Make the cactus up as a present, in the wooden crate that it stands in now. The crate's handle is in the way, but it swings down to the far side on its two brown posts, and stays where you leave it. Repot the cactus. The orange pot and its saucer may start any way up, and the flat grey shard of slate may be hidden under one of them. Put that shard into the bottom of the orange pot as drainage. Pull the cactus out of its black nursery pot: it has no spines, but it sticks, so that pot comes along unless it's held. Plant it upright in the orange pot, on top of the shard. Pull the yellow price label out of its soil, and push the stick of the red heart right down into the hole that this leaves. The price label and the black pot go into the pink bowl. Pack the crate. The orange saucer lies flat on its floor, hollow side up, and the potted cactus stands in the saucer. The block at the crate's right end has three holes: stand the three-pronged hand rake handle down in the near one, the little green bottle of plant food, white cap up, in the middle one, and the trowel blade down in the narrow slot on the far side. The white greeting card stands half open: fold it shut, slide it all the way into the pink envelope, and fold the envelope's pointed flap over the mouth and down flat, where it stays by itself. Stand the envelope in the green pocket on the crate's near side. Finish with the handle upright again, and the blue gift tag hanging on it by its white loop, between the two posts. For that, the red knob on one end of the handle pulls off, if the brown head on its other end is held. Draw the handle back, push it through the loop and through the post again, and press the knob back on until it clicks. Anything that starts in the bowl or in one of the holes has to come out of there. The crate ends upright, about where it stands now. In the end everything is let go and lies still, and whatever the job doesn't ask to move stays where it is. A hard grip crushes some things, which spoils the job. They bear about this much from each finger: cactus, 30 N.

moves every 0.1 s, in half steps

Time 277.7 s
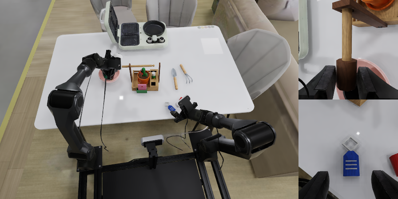C561 R535713353453570553575501566049 L453687412527579555499558418024

R504504502
hold
hold
R500498504
R500498504
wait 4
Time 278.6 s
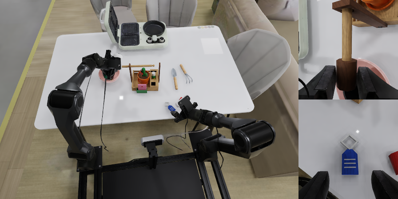C561 R535714353454571553576501565049 L453687412527579555499558418024

R492506507500500500492
R485514513500498502492
R479522521502500502495
R474522524
R478516525506500504500
